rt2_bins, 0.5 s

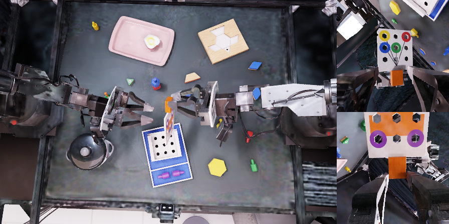R 5 -4 199, -3 93 -36, -68 25 70, 26. L -30 59 176, -19 -95 -24, 70 4 -71, 48. Camera -104 4 708, 15 1 -99, 4 -100 0

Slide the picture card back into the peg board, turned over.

0 119 127 133 155 123 143 198 129 120 129 124 126 128 78
